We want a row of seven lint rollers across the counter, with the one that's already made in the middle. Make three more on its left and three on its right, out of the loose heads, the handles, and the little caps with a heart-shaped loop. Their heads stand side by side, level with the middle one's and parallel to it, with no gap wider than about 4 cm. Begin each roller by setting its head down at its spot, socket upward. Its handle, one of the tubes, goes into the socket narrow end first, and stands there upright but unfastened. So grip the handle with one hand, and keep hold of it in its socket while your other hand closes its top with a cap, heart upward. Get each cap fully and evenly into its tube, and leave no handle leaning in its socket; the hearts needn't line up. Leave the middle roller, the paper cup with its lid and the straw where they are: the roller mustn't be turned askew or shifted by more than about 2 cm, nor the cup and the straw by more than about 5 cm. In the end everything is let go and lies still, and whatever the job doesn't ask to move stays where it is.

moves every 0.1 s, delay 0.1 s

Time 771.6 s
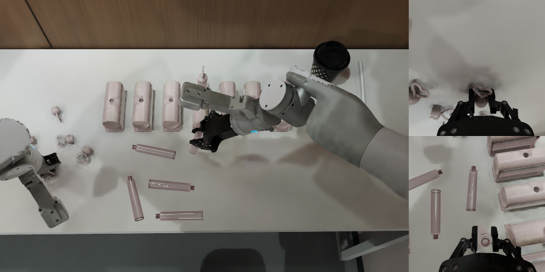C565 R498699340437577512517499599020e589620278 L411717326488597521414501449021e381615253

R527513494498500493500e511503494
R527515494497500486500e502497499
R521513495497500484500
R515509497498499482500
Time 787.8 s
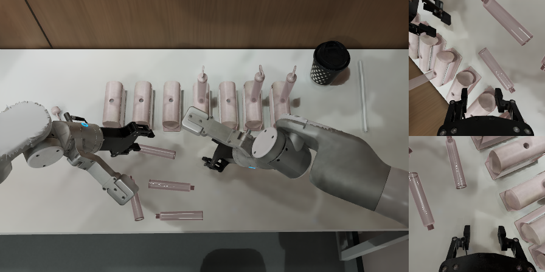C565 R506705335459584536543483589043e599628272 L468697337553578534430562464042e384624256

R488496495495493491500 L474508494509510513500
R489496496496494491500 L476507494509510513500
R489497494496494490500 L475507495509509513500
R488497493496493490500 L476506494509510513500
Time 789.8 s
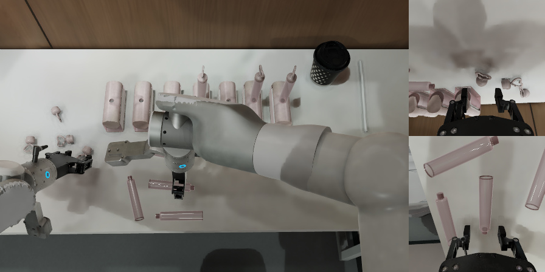C565 R490708316500600499509501600043e553607283 L431708331516582555403501526042e374622238

R499496504e495492498
R500496504e497492498
R499496506
R499496505
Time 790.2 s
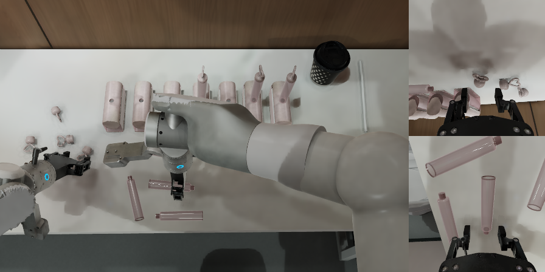C565 R490708315501600498509501600043e551606283 L430708331515582556404500526042e374622238

R499496504
R499497503
R499498502
hold
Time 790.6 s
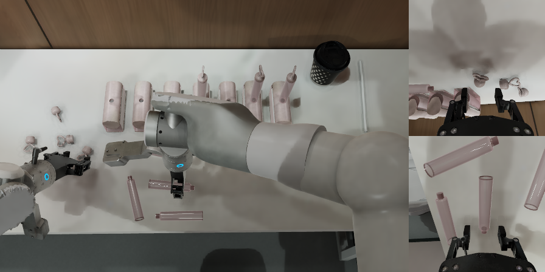C565 R490707316501600500509500600043e551605283 L430708331515582555404500527042e374622238

hold
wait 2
R500513501 L502510507
R500526501 L503521514500502500500
R502532497 L504524514
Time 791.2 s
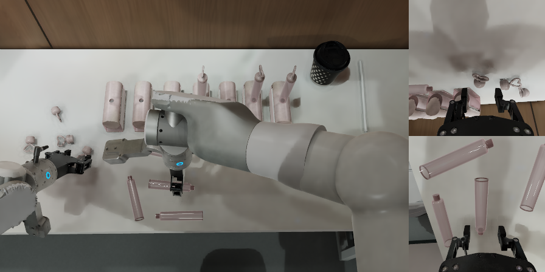C565 R489711318500600501509499600043e551607283 L431711334516581556404500528042e375622241

R501528495 L502522512
R501517497500500500460 L502512507500500500460
R501509496499500500460 L501505502500500500460
R500504495499500500471 L500502500500500500470
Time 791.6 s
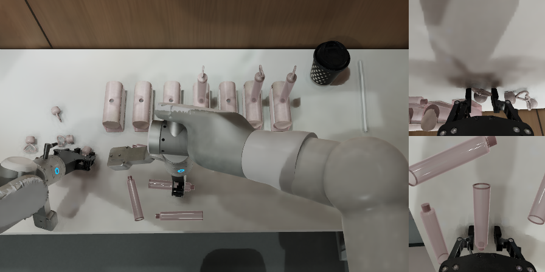C565 R490717318500600501509499600025e550612284 L432716337516582555404500528025e377624245

R500504496499500500481 L500502500500500500480
R501504496499500499481 L500502500500500500480
R501504496499500499481 L500502500500500500480
R502493498500500501490 L503491500499498499490
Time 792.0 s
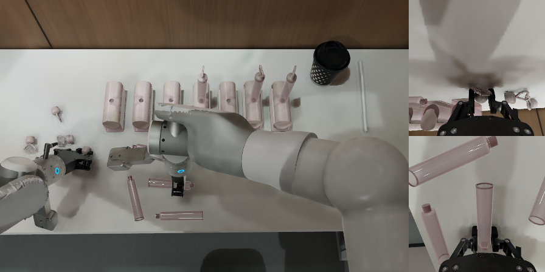C565 R490717318500600501509499600020e551611284 L432716337516581556404500528021e377623246

R502483500500501502490 L505480500498497497490
R505479510503504505490 L513475505497492493490
R506481519507506508490 L517477509496487490490
R508486520507507509490 L523481509496487489490
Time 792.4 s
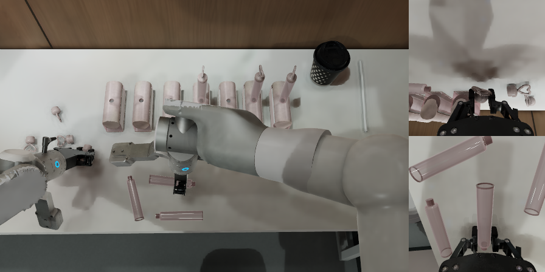C565 R491713319495600504513497599020e556610284 L435711336517584552402508518021e377623246

R506487518506507510490 L521482510496487490490
R507490517506507510490 L521483510495487490490
R507493515506507510490 L521482510495486489490
R507494514506507510490 L521483510495486489490
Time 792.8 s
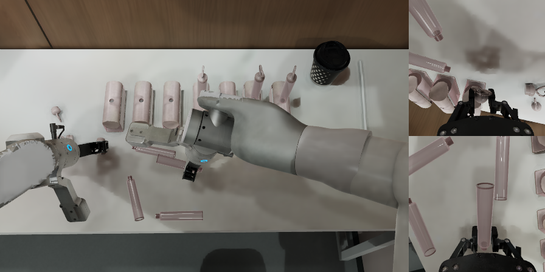C565 R495708327483597515524489596020e569611283 L444706338520586548403525497021e380622251

R507494514506508510490e525501495 L521483509495487490490
R507495513506508509490e524502494 L521483509494487490490
R509493514507507508490 L522482509494487489490
R507492514507508509490 L521482510494486490490
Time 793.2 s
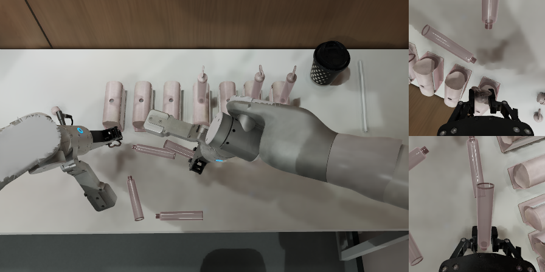C565 R498705334471591529538483591019e581613280 L454699341525587542412539472021e384622257

R508495512506508509490 L521482509494486490490
R507494511507508509490 L522482509494487490490
R508494511507509509490 L521482508494487490490
R507494510506508509490 L522482508493487490490e510505511
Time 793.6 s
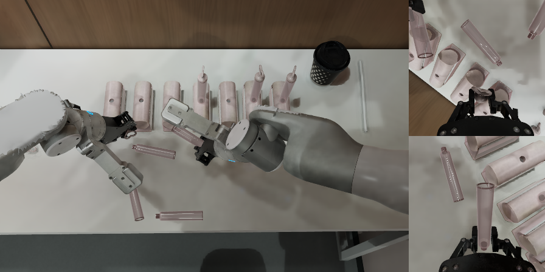C565 R501703339465584541550480584019e589617277 L462694343529588539425546453021e388622261

R508494511506508509490 L522483508493487490490e510506511
R508493510507509509490 L523483508493486489490
R508494509507509509490 L522483507492487489490
R507494509506509509490 L521483507492487490490
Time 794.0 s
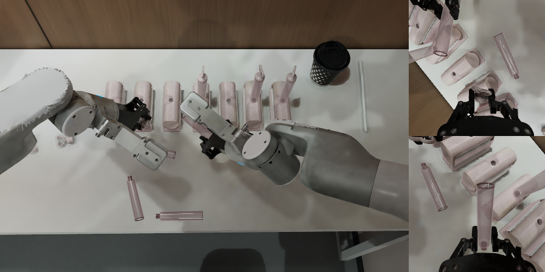C565 R505700344461573556564479574019e597621273 L472687345536587534446549431021e393623266

R508493510506509508490 L521483508492486490490
R507492509507509508490 L522483507492487490490
R507493509507509508490 L522483508492487490490
R507494508506508508490 L522484508492487490490
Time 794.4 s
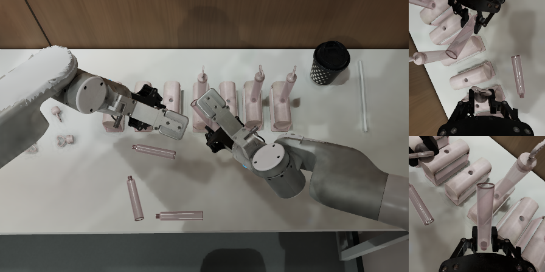C565 R508697348461562568576480562019e601626270 L481681348542586530468545416021e398624270

R508493509506509508490e507516493 L522484508492487489490
R508493509507509508490e506517494 L522484509492487489490
R506494509507509509490 L522484510492487490490
R506495510506509508490 L522485510492487490490
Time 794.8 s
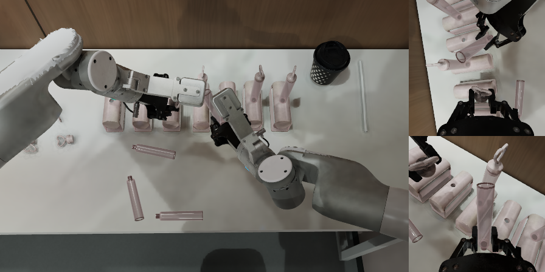C565 R511694352463551578584483551019e603631268 L489676350548583528489537408021e403625274

R507495511506509508490 L522485510492487490490
R507497512506510508490 L521486511491487490490
R506499512506510508490 L521486512491487489490
R505500512506509508490 L520489514492487490490
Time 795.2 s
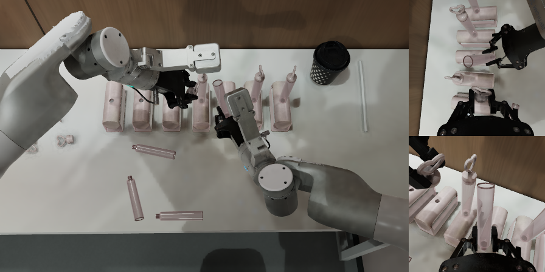C565 R515692357471538588593490535019e602637268 L499670355555579526515522404021e410627278

R505501512506508507490 L518491513492488491490
R503502508504505504490 L513494508495493494490
R502502506502504503490 L509496508496494495490
R503500507503505504490 L509497508496493495490
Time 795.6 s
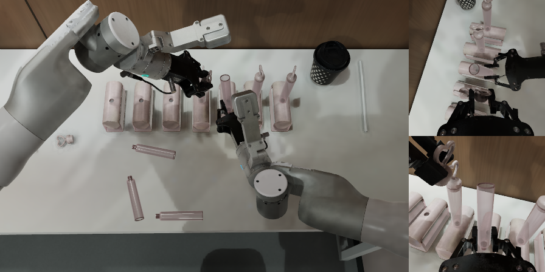C565 R516692360476531592596494527019e599641268 L504668358558577527527512405021e415630280

R503501506503505503490 L509497508496494495490
R502502504502503502490 L506497506497496496490
R501501504502502502490 L504497506498496497490
R502501504502503502490 L505498506498496497490
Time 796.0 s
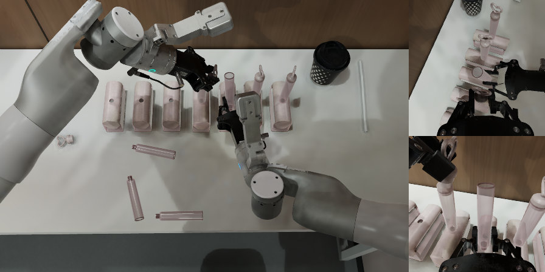C565 R517693362479527594597497522019e597643269 L507667361561575527535506407021e419631281

R502501504502503502490 L506498505497496497490
R501501504502503502490 L505498506497496497490e505497502
R501501504501502502490 L503498505498497498490e503496502
L500498503
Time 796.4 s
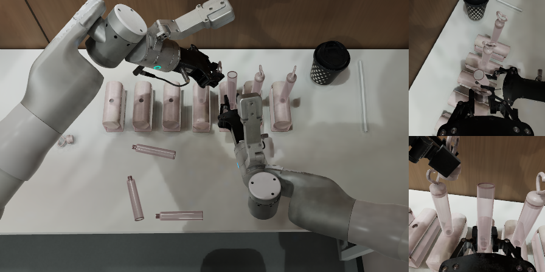C565 R518693364483524596598499518019e596645269 L509667363562573528541500409021e421632282

L500497501
L500497501
L500498500
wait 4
R499502505 L500500501
R498504510 L501500501
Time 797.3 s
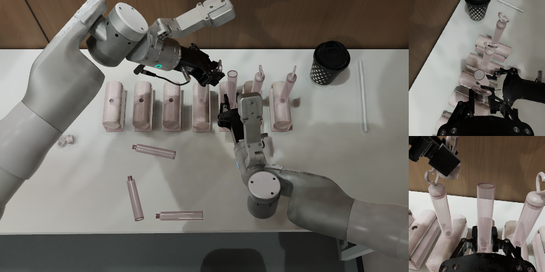C565 R518693364482523596598500518019e595646269 L510667363562573528541500409021e422631282

R498505510 L503501502
R498506509 L505501503
R499506506 L507502504
R500505503 L508503504
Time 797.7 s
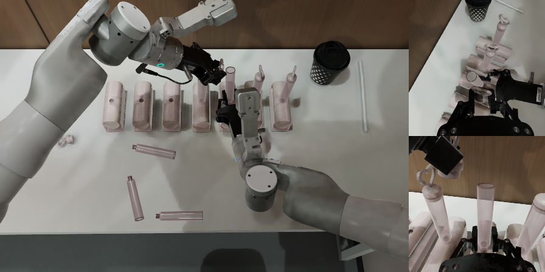C565 R518695368482523596598500518019e593647270 L511667364562573528541500409021e423631283

R500505502 L509504504500500501490
R500505502 L509504505
R501505502 L508505504
R501504501501500500490 L506505503499500501490
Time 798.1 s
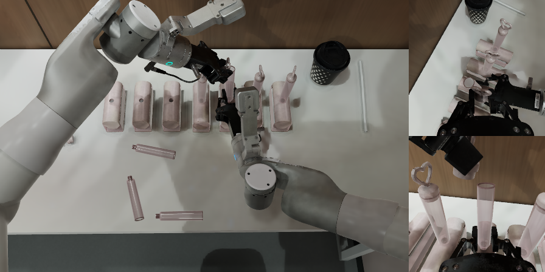C565 R518697369482523596598500518019e592648271 L514668365562574528541500409021e427631284

L504505502
R500503498506500501490 L504504501
R500502497512500502490 L503506501
R501507494513500501490 L502507501
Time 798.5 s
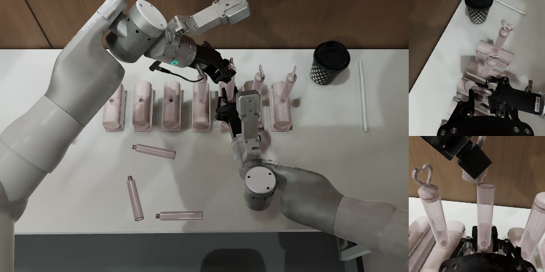C565 R517696369482512598598501518019e590650270 L516670366561574527541500409021e429631284

R501506494513500502490 L501508501
R501505496507500501490 L501506500
R500505498 L501504500
L501503500
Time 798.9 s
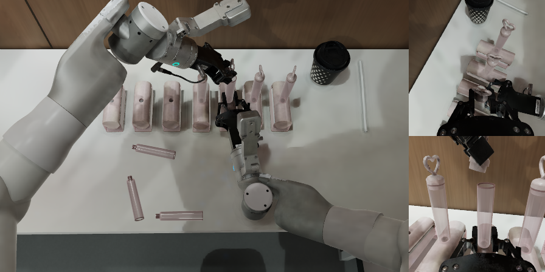C565 R517697368482501598598500518019e588655269 L516671367561574527541500409021e430631284

L500502499
L500502499
L500502499
hold
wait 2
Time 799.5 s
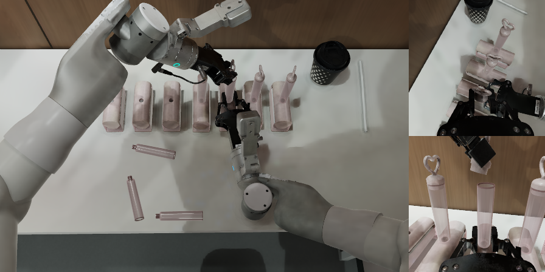C565 R517697368482500598598500518019e587655269 L517672366561574527541500409021e430631284

hold
L500506501
L501510501
L501511501
L503508500
L503506501
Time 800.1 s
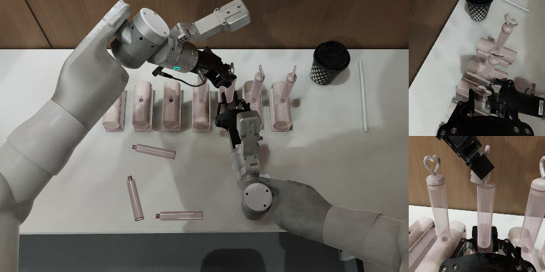C565 R517697368482500598598500518019e587655269 L517675367561574527541500409021e430633284

L503506501
L503506501
L503506501500499500490
L502506501501499499490
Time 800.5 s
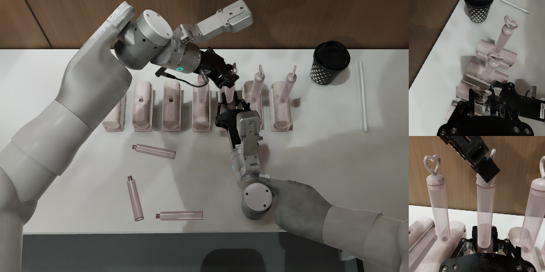C565 R517697368482500598598500518019e587655269 L518675367562574528541500409021e430634284

L500506500503500493490
L498504499505500488490
L498504499503500492490
L499503499
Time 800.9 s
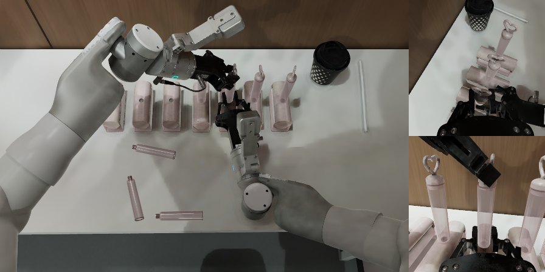C565 R518697368482500598598500518019e587655269 L519676368569566531541500409021e427639282

L499503499
L499503499
L499503499
L499502500
L499502500
L499502499
L499502500
L499502500
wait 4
L500502500500500500515
L500502500500500500515
L500502500500500500512
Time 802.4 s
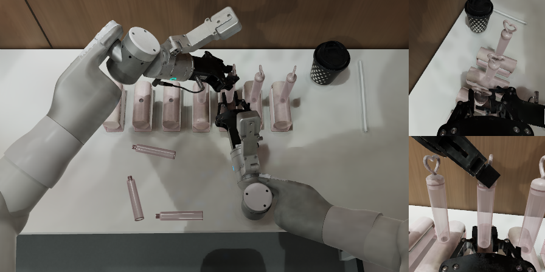C565 R517698368482500598598500518019e587655269 L518678367569565531541500409026e426640282

L502494501
L501494501
L501495501
L501496500
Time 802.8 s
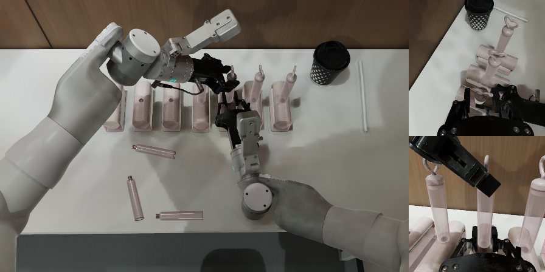C565 R517697368482500598598500518019e587655269 L518678367569565531541500409034e426640281

R500500500500500500515 L499496499
R500500500500500500515 L496495498
R503500490500500500522 L491492497500499500509
R504495481501500501513 L489489495500499500509
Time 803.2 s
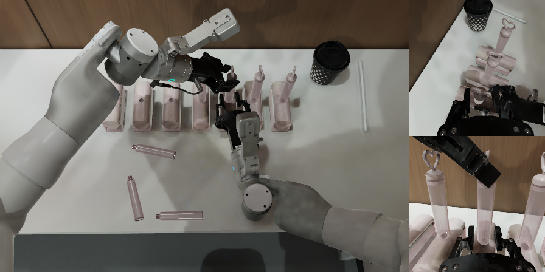C565 R518698367482501598598499518033e588655269 L517676367569565531541500409035e425640281

R505498476500500501507 L486486494500500500506
R505498476 L484484493
R502496483502498498491 L485485495503502501500
R499494489504496496491 L488486496505504502500
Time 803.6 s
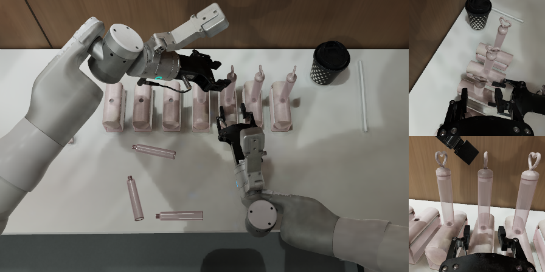C565 R519698358481501598598499519042e592654267 L511671364569565531541501409042e419638280

R497490493507494493494e508500495 L489490496508507504500
R495487495509493491500e508498496 L488493496510509505500
R494489494510492490500 L485497495512510507500
R491489493511490488500 L483498494513511507500
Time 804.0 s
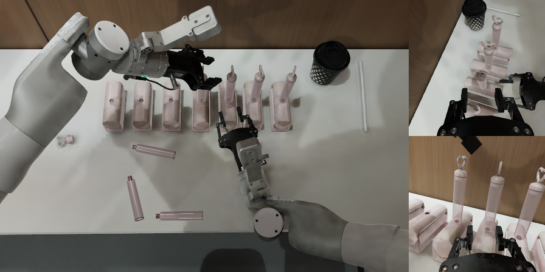C565 R516696353469495595594482529035e596653265 L506666363569564533528517406042e412635278

R492486497512489487500 L483502493512512507500
R492485499512490487500 L483505494512512507500
R492487499513490487500 L483508493512512507500
R491487499513489488500 L483510493512511508500
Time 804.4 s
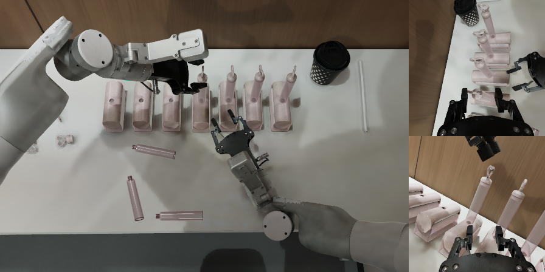C565 R511693350453488587582459539035e597650266 L499667360570564532509537408042e406633275

R492489500513490488500 L484512493512511508500
R491488500513490488500 L485512492512512507500
R490490499513490488500 L484514492512512507500
R490490499513490488500e501494502 L484516492511512507500
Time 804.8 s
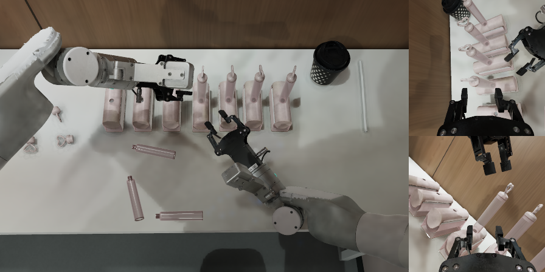C565 R508692349439486578568440542035e598647267 L494670358569565533491553416042e401633272

R489492498513489488500e500495502 L484516492511512507500
R491492500513490488500 L484516493511512507500
R491493500513490488500 L484516493510512507500
R489493498514489489500 L484516492510512508500
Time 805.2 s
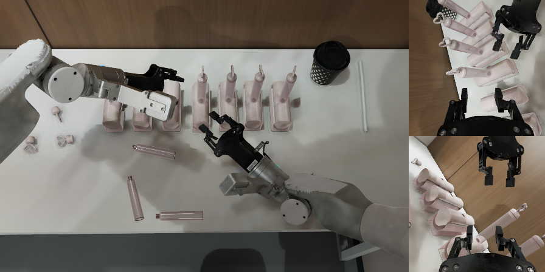C565 R504692347425487565548422540035e597645268 L487676356569565532471565430042e397633269

R489494498514489489500 L484516493511512508500
R489494498513489488500 L484516492510513507500
R488494498513489488500 L484516492509513507500
R489494498513489489500 L482515493510512507500
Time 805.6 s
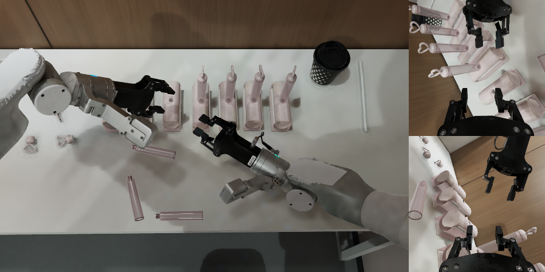C565 R499693345413493549524408530035e595641272 L480682353568568529449571452042e393632266

R489496498513489489500 L482514493510512507500
R489496498513489488500 L483515492509513507500
R488496498513489488500 L484514493508513507500
R489496498513489488500 L482513494508512507500
